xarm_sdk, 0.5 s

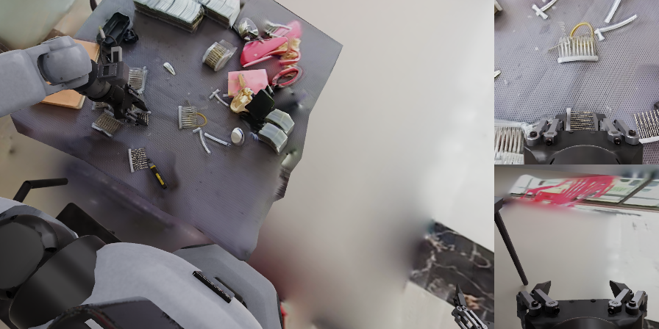R 417 -448 100, 75 32 -58, 38 -93 -3, 90. L 314 436 12, 18 -24 -95, -79 -61 1, 40. Camera 148 -28 970, 22 16 -96, 59 -80 0
right.set_servo_cartesian([417.2, -447.5, 99.6, -177.3, -54.5, 20.0])
right.set_gripper_position(850)
left.set_servo_cartesian([313.8, 435.8, 11.9, 179.7, -17.3, -52.1])
left.set_gripper_position(378)

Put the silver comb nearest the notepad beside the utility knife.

left.set_servo_cartesian([307.3, 424.4, 22.0, 179.7, -17.3, -52.1])
left.set_gripper_position(263)
